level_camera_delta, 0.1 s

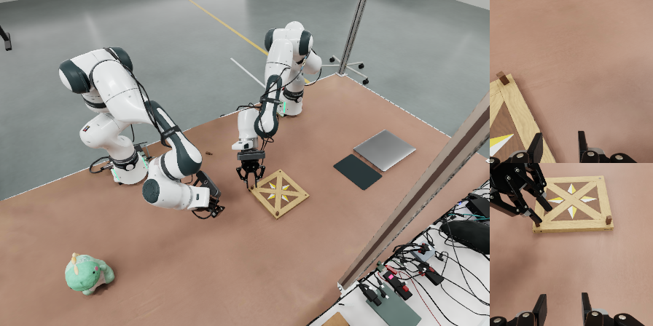R -99 914 589, 49 79 37, 60 1 -80, 38. L 38 1010 762, 7 76 -64, -99 0 -11, 38. Camera 1104, 0 75 67, 100 -1 0

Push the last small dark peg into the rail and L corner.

R500500500500500500501 L479495539517522499499
